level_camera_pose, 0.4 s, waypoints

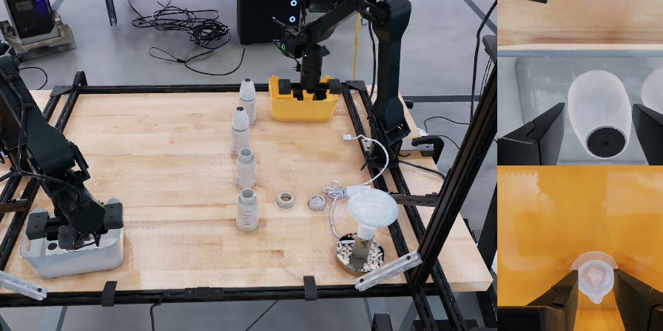R 180 791 1115, 0 100 -2, 100 0 5, 22. L -338 765 589, -2 100 1, -98 -1 -20, 42. Camera 813, 0 68 74, 100 -1 0
R545698529500600498600500505022 L416691397498600501402499480042

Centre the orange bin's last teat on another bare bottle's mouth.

R545693529500600498600500505015 L415690397498600501402498480000
